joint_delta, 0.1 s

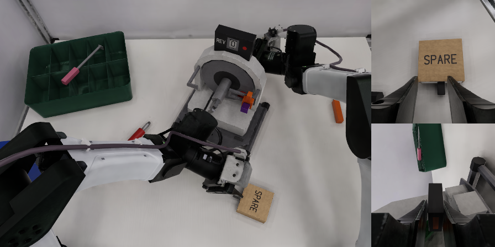R joints 10 135 90 21 -53 70, 516 -56 116, 40 88 -25, -10 -22 -97, 20. L joints -48 108 54 9 53 44, 194 -83 71, -29 -86 -42, -93 36 -11, 36. Camera -3 6 703, 50 7 -86, 4 -100 -5

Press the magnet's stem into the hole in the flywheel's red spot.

R485490462511494483501 L499501502502497499500
